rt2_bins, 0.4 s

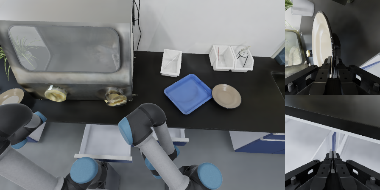R 276 54 -62, 75 32 -58, 39 -92 0, 1. L 342 904 108, 67 47 -58, -41 -42 -81, 7. Camera -98 38 1069, 53 0 -85, 4 -100 2

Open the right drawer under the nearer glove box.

0 73 129 129 118 150 127 255 124 124 132 122 131 136 255
